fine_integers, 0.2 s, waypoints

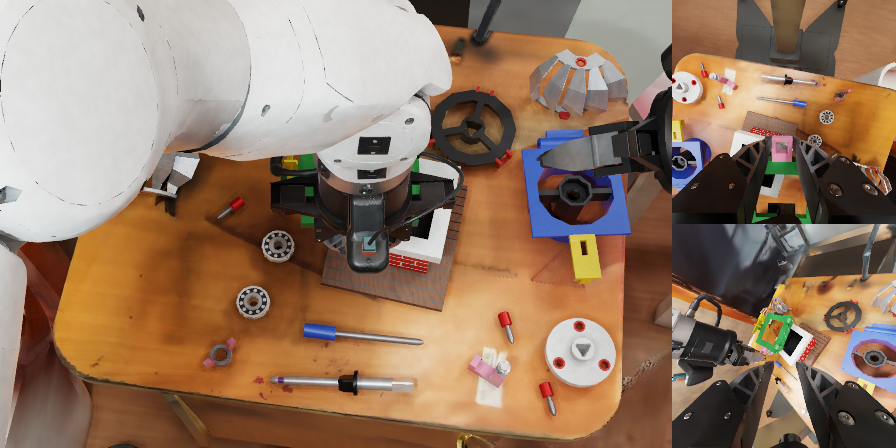R 436 -178 228, 20 74 -65, 34 -67 -66, 30. L 407 -11 142, -7 2 -100, 0 100 2, 24. Camera 95 19 924, 39 -1 -92, -2 -100 0
43647,-17829,22795,-22893,-3071,-4166,3024,40749,-1117,14192,23,-30673,-341,2380

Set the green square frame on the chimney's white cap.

43650,-17851,22801,-22892,-3071,-4169,3080,40873,-2232,13922,-1367,-30625,-191,0
